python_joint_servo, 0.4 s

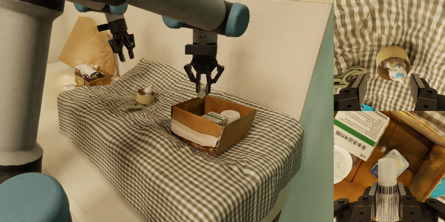R joints -178 -70 89 -107 -94 152, 602 -83 335, -3 -8 -100, -50 86 -5, 19. L joints -173 -69 89 -111 -108 -94, 611 361 341, 5 -30 -95, 98 21 -1, 48. Camera -44 -591 699, 60 64 -48, 73 -69 0
right.servo_j([-3.110, -1.220, 1.552, -1.864, -1.648, 2.652])
right.gripper.move(0.019)
left.servo_j([-3.011, -1.198, 1.548, -1.930, -1.883, -1.648])
left.gripper.move(0.048)

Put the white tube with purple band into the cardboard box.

right.servo_j([-3.116, -1.180, 1.633, -1.985, -1.648, 2.645])
right.gripper.move(0.000)
